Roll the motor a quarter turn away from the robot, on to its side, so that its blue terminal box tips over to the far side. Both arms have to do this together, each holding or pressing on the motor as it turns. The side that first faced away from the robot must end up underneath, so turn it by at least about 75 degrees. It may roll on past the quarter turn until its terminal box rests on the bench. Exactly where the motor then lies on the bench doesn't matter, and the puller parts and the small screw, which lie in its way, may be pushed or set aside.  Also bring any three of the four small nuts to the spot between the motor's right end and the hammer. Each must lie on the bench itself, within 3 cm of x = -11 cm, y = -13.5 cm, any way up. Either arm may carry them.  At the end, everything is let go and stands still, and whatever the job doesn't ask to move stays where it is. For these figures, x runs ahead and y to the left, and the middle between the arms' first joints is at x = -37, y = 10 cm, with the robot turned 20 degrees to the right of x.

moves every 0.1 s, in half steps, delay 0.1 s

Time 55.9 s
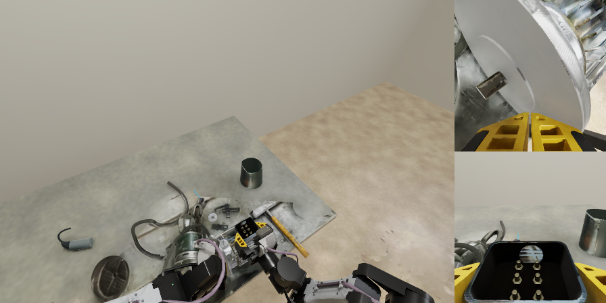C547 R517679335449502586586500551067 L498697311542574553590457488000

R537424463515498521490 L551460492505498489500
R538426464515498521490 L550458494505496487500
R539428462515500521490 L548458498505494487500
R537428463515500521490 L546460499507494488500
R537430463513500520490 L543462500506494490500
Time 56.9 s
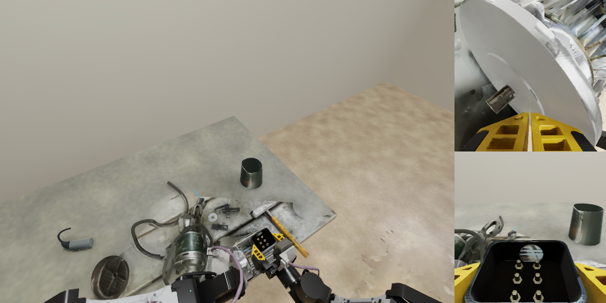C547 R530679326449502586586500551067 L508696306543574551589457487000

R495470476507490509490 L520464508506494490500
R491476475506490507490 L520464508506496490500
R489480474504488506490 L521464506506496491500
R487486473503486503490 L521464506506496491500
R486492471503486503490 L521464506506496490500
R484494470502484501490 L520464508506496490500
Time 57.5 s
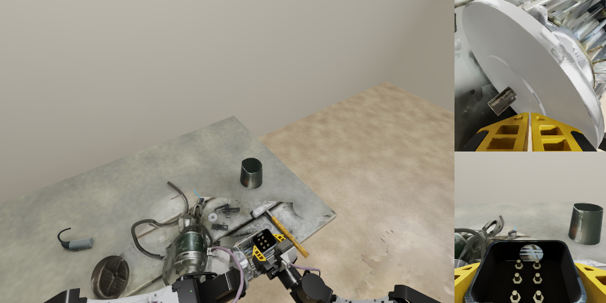C547 R530679325448503586586500552067 L508696306543574552589457488000

R486494471502484501490 L520464508506496490500
R486494471502484501490 L520466508504496491500
R484494470502484501490 L520466508504496491500
R484494470502484501490 L520464508506496490500
R485494472502484501490 L520464508506496490500
R485494472504484502490 L520466508504496491500
R484494470504484502490 L520464508504496491500
R483494472502484501490 L520464508506496490500
R483494472502484501490 L520464508506496490500
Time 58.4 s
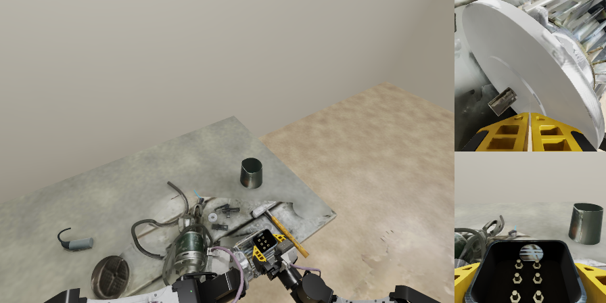C547 R530679325448503585585500552067 L508696306543574552589457488000

R483494472502484501490 L520466508504496491500
R483494472502484501490 L520466508504496491500
R483494472502484501490 L520464508506496490500
R483494472502484501490 L520464508506496490500
R483494472502484501490 L520466508504496491500
R483494472502484501490 L520466508506496491500
R483494472502484501490 L520464508506496490500
R483494472502484501490 L520466508505496489500
R483494472502484501490 L520464508505496489500
R483494472502484501490 L520466508506496491500
R483494472502484501490 L520466508506496491500
R483494472502484501490 L520464508505496489500
R483494472502484501490 L520464508505496489500
R483494472502484501490 L520466508506496490500
R483494472502484501490 L520466508506496491500
R483494472502484501490 L520466508506496491500
R465490486502484501507 L520450515507496488507
R447488498500484500500 L519436523509494484500
R438488516490484494500 L513434531509494484500
R430488530477484488500 L511432537509496484500
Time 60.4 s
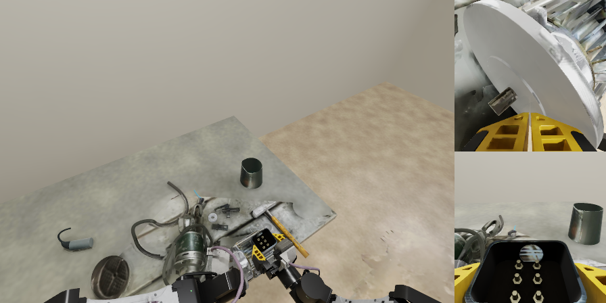C547 R529679327449504586586500551067 L508696307542574553590457489000

R430490528469480485500 L512434539509502484500
R434492525466478488500 L515436536509506484500
R434494525466480488500 L519436534507508483500
R434494525466480488500 L518438531506510485500
R432498529463480489500 L517438533506510485500
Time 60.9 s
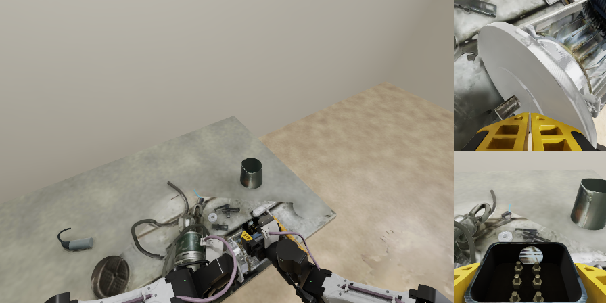C547 R522680338453533582587499550068 L503694314539573556590458492000

R432500530463482489500 L517438533506512485500
R435502532463484489500 L520440532507512483500
R437504533465486490500 L520440532507512483500
R442508532465488490500 L519442534507512483500
R443510533463490489500 L519442534506512485500
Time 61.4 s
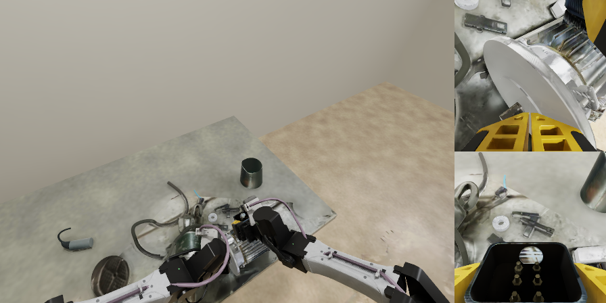C547 R516684348461562568586499550068 L499693321539574555590458493000

R447520535462492487500 L523444529506516485500
R450528534460492486500 L527446524506518485500
R458530524468494489500 L529452518506516485500
R464528514473494491500 L528454516505514487500
R470526505475496492500 L529456514505512487500
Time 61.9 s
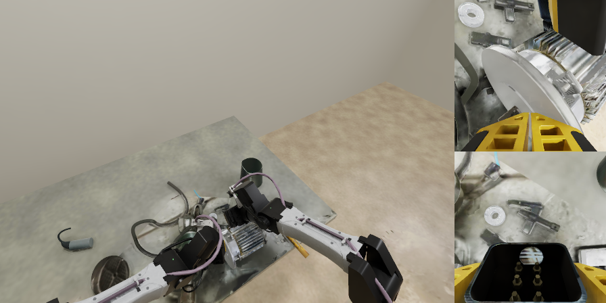C547 R511690358471583548586500551067 L496691327542573555589456491000

R473528502476496490500 L529458514505512487500
R469542511468496487500 L524458521505510489500
R467552517464496483500 L523458524505510489500
R469550511470496488500 L526460521505512489500
R473552508479496494500 L527460518505514489500
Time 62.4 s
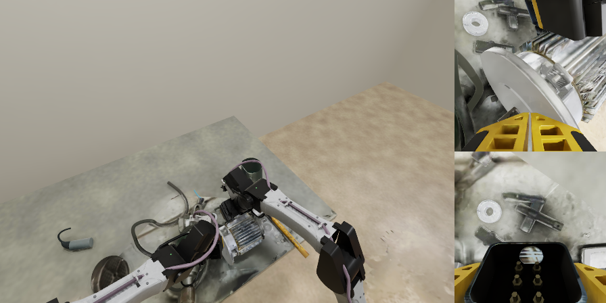C547 R508694363481593532586500551067 L494690331541573555589456491000

R475552503484496496500 L527460518505514489500
R477552499484496496500 L529460518505514487500
R478550495484496496500 L530460516505512487500
R483542489486496497500 L532460513505512487500
R484536485488496497500 L532460513505512489500
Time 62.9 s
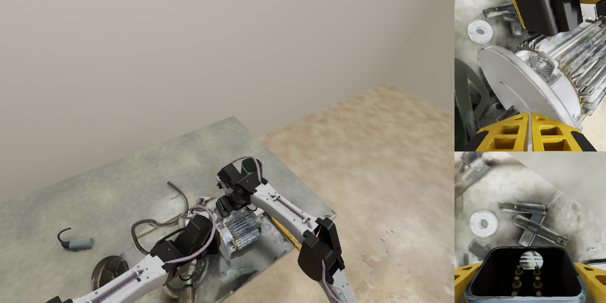C547 R505699367483594529586500551067 L493690333542573554589456490000

R487538484488496497500 L531460515505512489500
R484542485490496498500 L530460516505512489500
R483546489492496499500 L528460520506510490500
R484546487492496499500 L529460518507508488500
R484546487490496498500 L530458516507508488500
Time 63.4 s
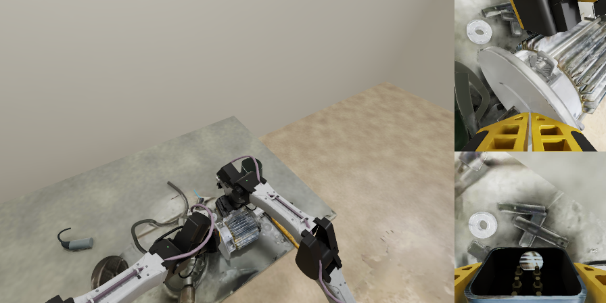C547 R505699368483595528586500551067 L492691334544573552589455489000

R486546488490496498500 L531458515507508488500
R484546487492496499500 L531458515507506488500
R484546487492496499500 L531458515509506489500
R486546486490496498500 L531458515508506490500
R486546486490496498500 L532458513506506490500
R484544487492496499500 L531458515509506489500
R484546487492496499500 L531458515509506489500
R492520493496498500500 L515478506504504495500
R501496498500500500500 L498500499500500500500
R499498497500500500527
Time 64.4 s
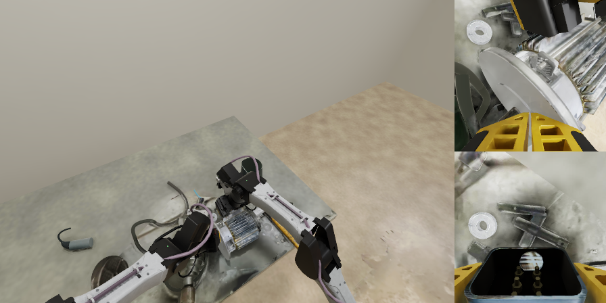C547 R505699368483595528586500551067 L492691334544573552589455489000

R495498496500498500527
R493498495500498500513 L503498497
R493498495 L505498498
R493498495 L503498499
R493498495
R493484497502498501500 L492490493
R491468501506498502500 L481484484
